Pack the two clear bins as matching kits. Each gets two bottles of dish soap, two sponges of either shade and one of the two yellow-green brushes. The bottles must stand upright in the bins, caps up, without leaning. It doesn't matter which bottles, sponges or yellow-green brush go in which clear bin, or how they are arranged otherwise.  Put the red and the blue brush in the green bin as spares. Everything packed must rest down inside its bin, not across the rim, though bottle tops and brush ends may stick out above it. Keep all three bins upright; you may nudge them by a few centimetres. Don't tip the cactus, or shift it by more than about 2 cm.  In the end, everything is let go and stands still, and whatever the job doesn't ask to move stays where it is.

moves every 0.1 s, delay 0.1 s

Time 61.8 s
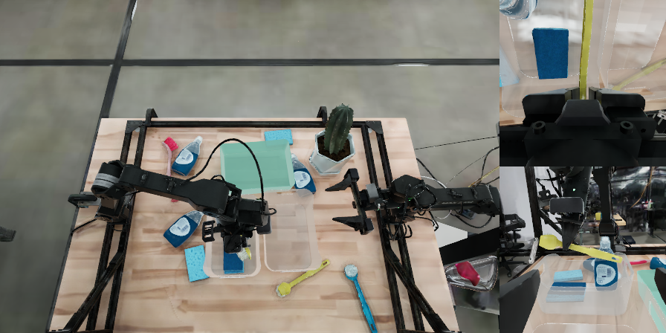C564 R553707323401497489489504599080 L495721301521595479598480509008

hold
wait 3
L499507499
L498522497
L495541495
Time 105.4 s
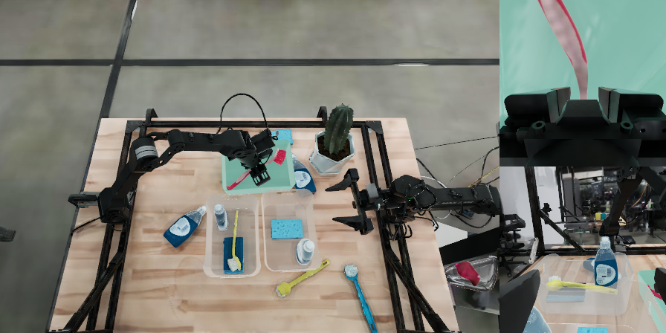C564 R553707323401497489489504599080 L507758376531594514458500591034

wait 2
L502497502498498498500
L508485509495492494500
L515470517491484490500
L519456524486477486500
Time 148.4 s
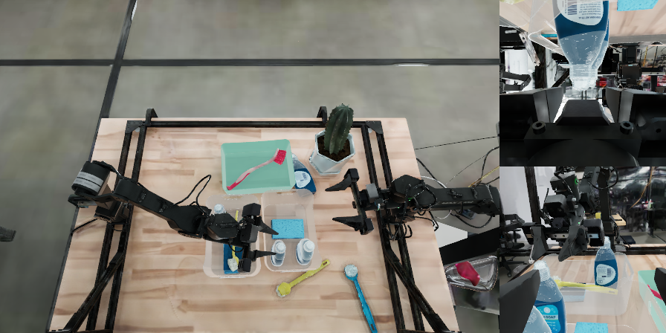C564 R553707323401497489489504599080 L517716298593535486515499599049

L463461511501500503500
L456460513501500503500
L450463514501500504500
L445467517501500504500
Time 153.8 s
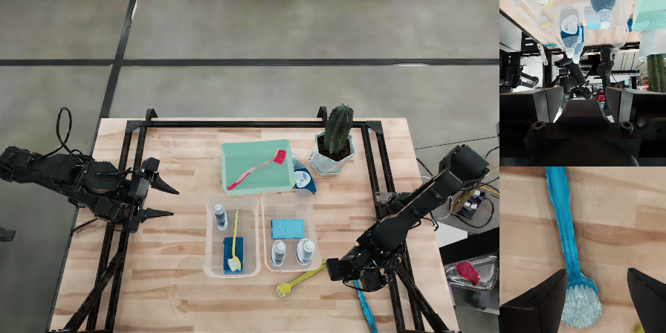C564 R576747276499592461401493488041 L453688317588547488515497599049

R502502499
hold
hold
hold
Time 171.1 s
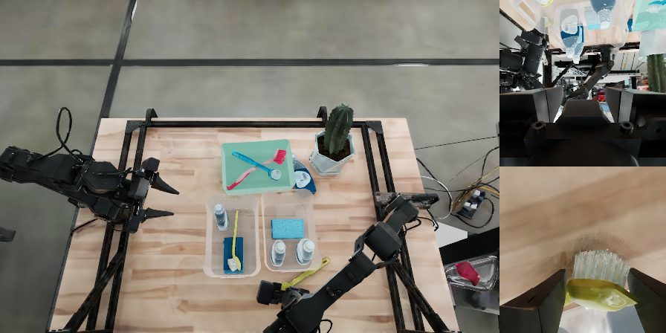C564 R524757272488592537404479520041 L453688317588547488515497599049

hold
hold
R498484494498500503490
R496467489497500505490
R494450489495503508490
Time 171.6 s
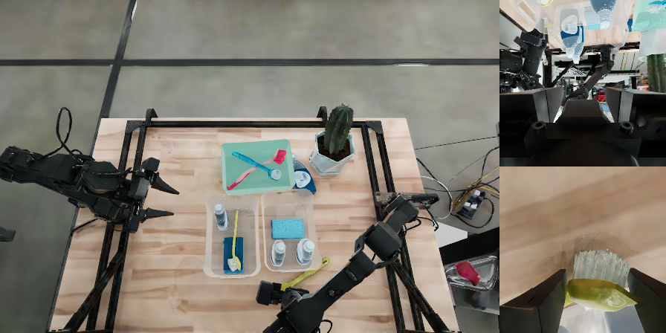C564 R523754271486592536405478520041 L453688317588547488515497599049

R495445493493507509490
R494448504492512509490
R494453511491515509490
R495462517492517508490
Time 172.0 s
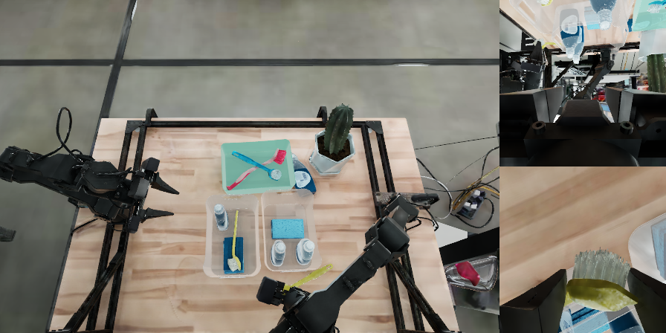C564 R521733269479593530411469533041 L453688317588547488515497599049

R496467520492517507490
R496473523492517506490
R496477524492518506490
R497480524493518506490
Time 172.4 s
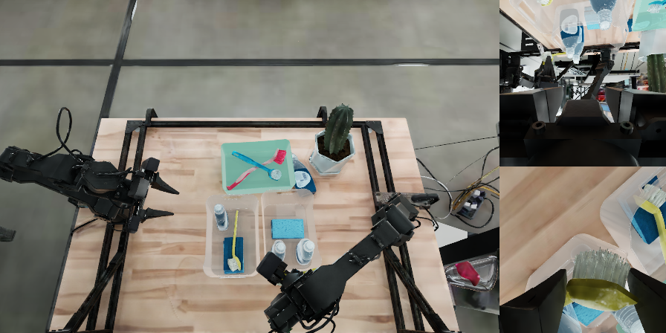C564 R519721278477594526425466556041 L453688317588547488515497599049

R498482525493518506490
R499484525493518506490
R500484525493518505490
R501484526493518505490
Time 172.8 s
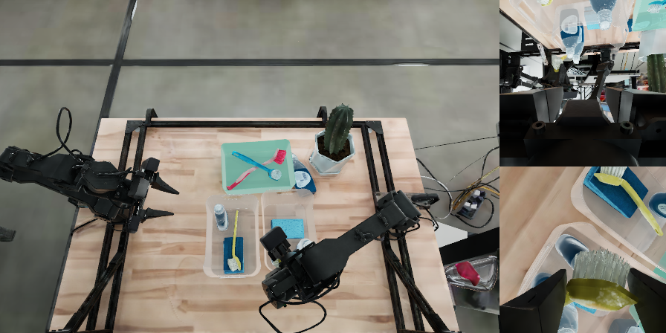C564 R518714288475594523444466576041 L453688317588547488515497599049

R501484526493519506490
R502485525493519506490
R503486525493519505490
R504489525493518505490
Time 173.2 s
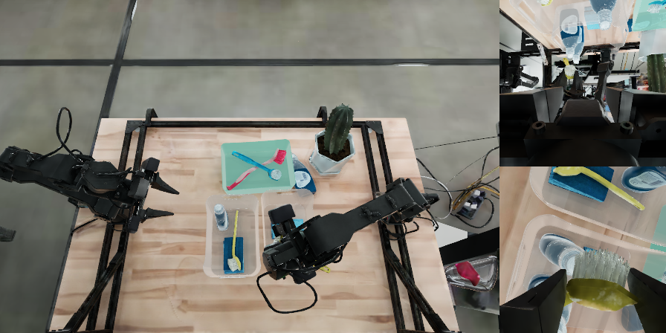C564 R519708298474594522469471590041 L453688317588547488515497599049

R504491525493518505490
R505495524494519503490
R505497523494519503490
R505502522495519502490
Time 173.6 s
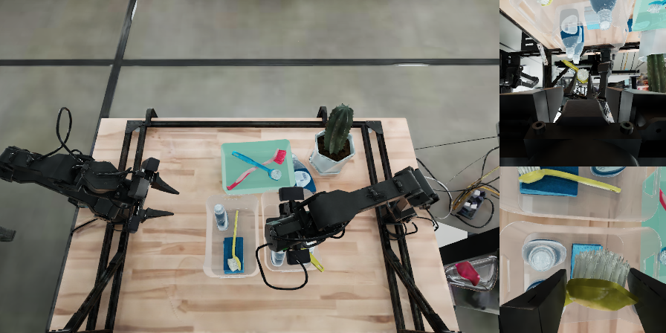C564 R521705308474594520495478597041 L453688317588547488515497599049

R504505519495516501490
R503505515496512500490
R502505510497509499490
R501505508498508499490
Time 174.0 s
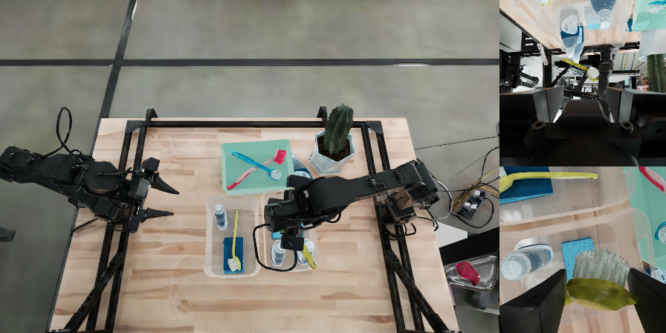C564 R522706315478595520516483597041 L453688317588547488515497599049

R501505506498506499490
R502505505499505499490
R501504504499504500490
R501503504499504500490
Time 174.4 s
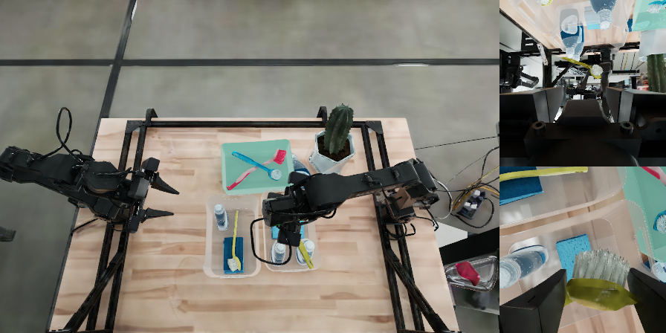C564 R523708318481596520523485596041 L453688317588547488515497599049

R501502504499503500490
R501502504499503500490
R501502503499503499490
hold
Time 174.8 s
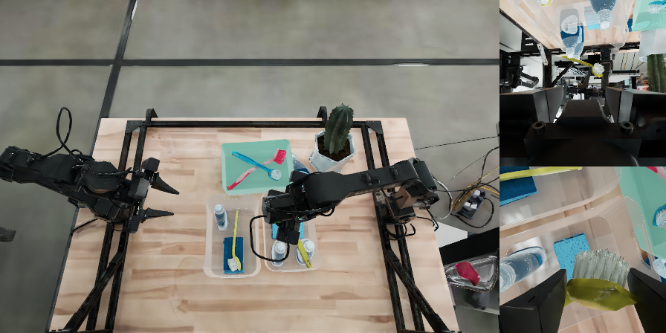C564 R523709319482596520527486595041 L453688317588547488515497599049

hold
hold
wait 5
R501510505499507499490
R502520510498514497490
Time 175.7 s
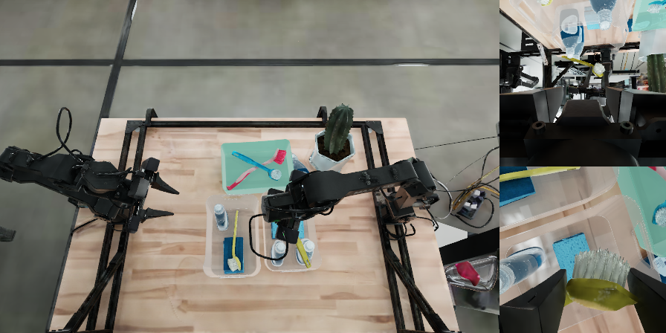C564 R523710320483597520530486595041 L453688317588547488515497599049

R504528513498518495490
R505531514498518494490
R506533514498516493490
R507534513498515492490
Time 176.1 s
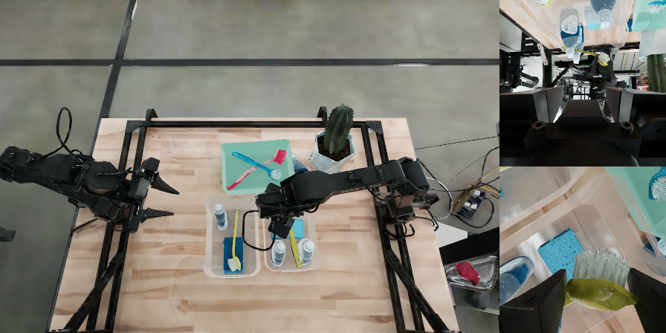C564 R525719324492598520547486587041 L453688317588547488515497599049

R506524509499509494490
R507523508499508495490
R507525508499509495490
R507526507499509494490
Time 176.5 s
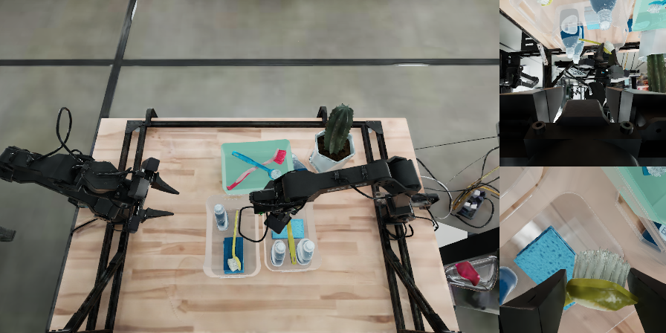C564 R528731329505598518560482578041 L453688317588547488515497599049

R505518505499507496490
R503514503499504498490
R502514502
R502513502500502499490
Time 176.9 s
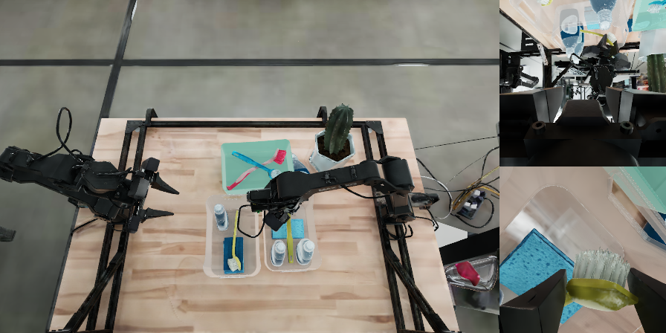C564 R530738331511598517566480573041 L453688317588547488515497599049

R502510501
R502508501
R501506501500501499490
R501506501
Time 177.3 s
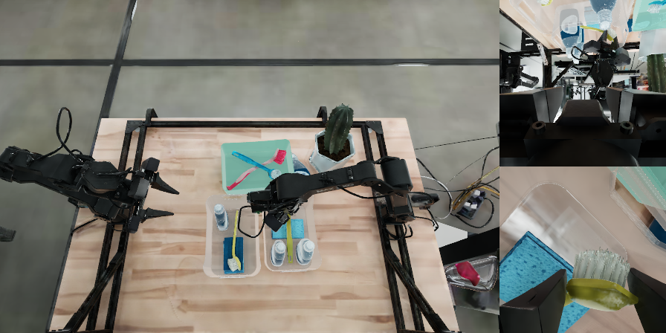C564 R530742331512598517567480572041 L453688317588547488515497599049

R501506500
R501506500
R501506500500501499490
R501503501
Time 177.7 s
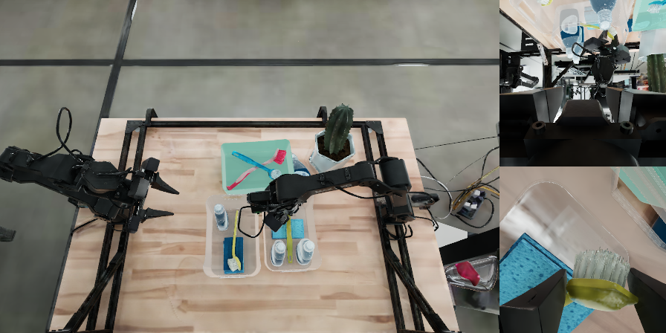C564 R531744332513598516567479571041 L453688317588547488515497599049

hold
hold
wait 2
R500501500500500500516
R500501500500500500516
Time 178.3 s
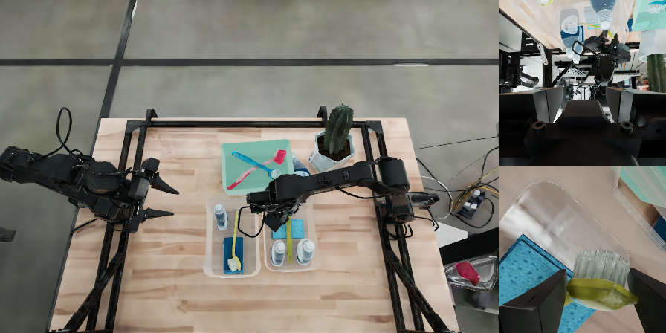C564 R531745332514598516568479571041 L453688317588547488515497599049

R500501500500500500514
hold
hold
hold
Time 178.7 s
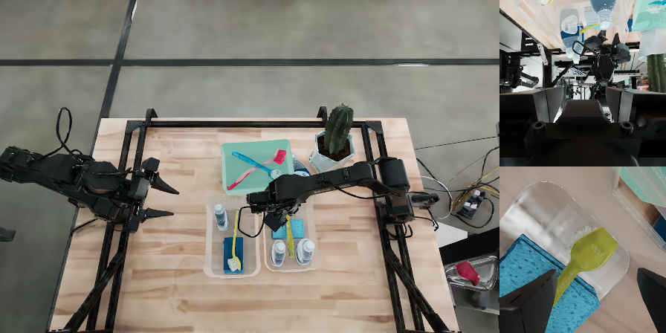C564 R531745332514598516568479571055 L453688317588547488515497599049

hold
hold
hold
hold
